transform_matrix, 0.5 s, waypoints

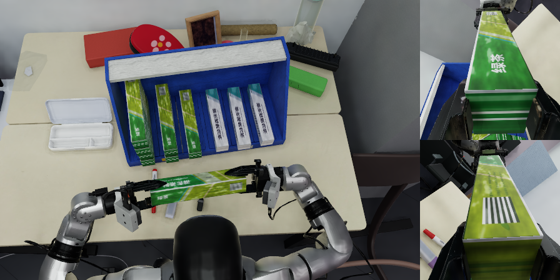R 227 -59 249, -8 99 6, 62 0 78, 36. L 201 98 266, 25 -95 -18, -61 -1 -79, 34. Camera -12 6 1035, 40 -3 -91, -3 -100 1
right matrix: -0.777 0.624 -0.080 0.227 -0.101 0.002 0.995 -0.059 0.621 0.781 0.062 0.249; gripper: 0.036
left matrix: -0.751 -0.611 0.250 0.201 -0.305 -0.015 -0.952 0.098 0.585 -0.792 -0.175 0.266; gripper: 0.034

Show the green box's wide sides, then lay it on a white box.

right matrix: -0.779 0.621 -0.087 0.225 -0.099 0.015 0.995 -0.059 0.619 0.784 0.050 0.248; gripper: 0.024
left matrix: -0.749 -0.614 0.248 0.200 -0.303 -0.016 -0.953 0.105 0.589 -0.789 -0.174 0.266; gripper: 0.060
